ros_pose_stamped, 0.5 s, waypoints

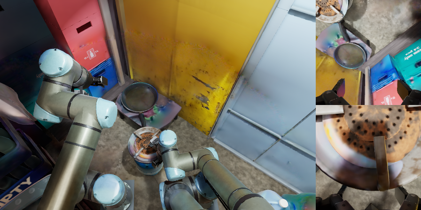R 175 -29 324, 4 5 -100, 66 -75 -1, 80. L 375 266 740, 49 -1 -87, 0 100 -1, 88. Camera -164 16 1366, 56 -3 -83, -5 -100 0
right_pose: {position: {x: 0.1754, y: -0.0291, z: 0.3244}, orientation: {x: -0.934, y: -0.355, z: -0.028, w: 0.014}}
right_gripper: {position: 0.0797}
left_pose: {position: {x: 0.3748, y: 0.2660, z: 0.7404}, orientation: {x: -0.004, y: 0.968, z: -0.005, w: 0.251}}
left_gripper: {position: 0.0876}

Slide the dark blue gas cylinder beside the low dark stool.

right_pose: {position: {x: 0.1804, y: -0.0283, z: 0.3258}, orientation: {x: -0.935, y: -0.355, z: -0.025, w: 0.010}}
right_gripper: {position: 0.0796}
